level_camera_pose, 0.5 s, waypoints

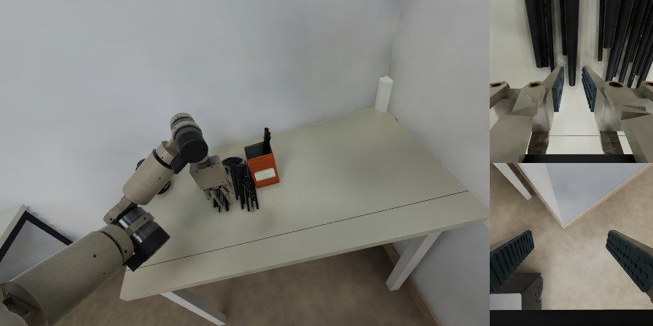R 472 827 -90, 22 91 34, 87 -2 -50, 76. L -218 593 428, 0 100 0, 99 0 11, 21. Base. Head 32 50. Camera 624, -18 70 69, 97 25 0
R618707227522591534587498450076 L445648357500600500599500511021 B500500500 E500500

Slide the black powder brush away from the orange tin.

L445652357500600500599500511021
